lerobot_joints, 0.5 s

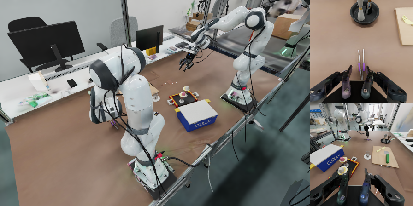R joints -26 0 42 -139 68 121 -130, 415 -218 219, -14 81 -57, 99 16 -2, 45. L joints 13 6 -6 -163 23 186 -13, 430 533 65, 30 1 -95, -7 -100 -3, 49. Camera -352 753 964, 55 -46 -70, -64 -77 0
{"right_j1.pos": -25.8, "right_j2.pos": -0.3, "right_j3.pos": 41.5, "right_j4.pos": -139.0, "right_j5.pos": 68.0, "right_j6.pos": 120.8, "right_j7.pos": -130.5, "right_grip.pos": 53, "left_j1.pos": 12.9, "left_j2.pos": 5.6, "left_j3.pos": -5.8, "left_j4.pos": -162.7, "left_j5.pos": 22.9, "left_j6.pos": 185.7, "left_j7.pos": -12.7, "left_grip.pos": 58}

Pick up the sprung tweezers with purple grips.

{"right_j1.pos": -26.7, "right_j2.pos": -0.5, "right_j3.pos": 41.5, "right_j4.pos": -139.6, "right_j5.pos": 68.2, "right_j6.pos": 120.4, "right_j7.pos": -132.2, "right_grip.pos": 53, "left_j1.pos": 10.7, "left_j2.pos": 10.1, "left_j3.pos": -3.6, "left_j4.pos": -161.4, "left_j5.pos": 22.3, "left_j6.pos": 189.7, "left_j7.pos": -12.8, "left_grip.pos": 59}
